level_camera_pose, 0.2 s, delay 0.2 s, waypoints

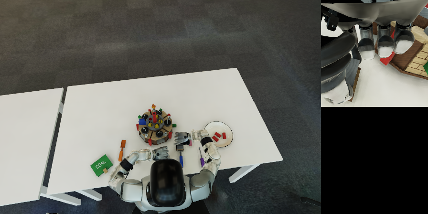R 101 1093 457, -1 98 18, 100 1 1, 38, tips -14 -72 137, -15 -123 135, 2 -82 86, 16 -84 82, 28 -86 76. L -12 1056 367, 1 98 19, 100 -1 3, 51, tips 13 65 138, 10 130 135, 17 82 84, 30 83 78, 44 87 71. Camera 1121, -2 83 56, 100 2 0
R525773364499598518600501501038t500500500i500500500m500500500r500500500l500500500 L497764342501598519600499503051t500500500i500500500m500500500r500500500l500500500

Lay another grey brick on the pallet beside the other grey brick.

R525774364499598517600501502054t498505501i499495500 L497764342500598520600499503054t500501500i500499500
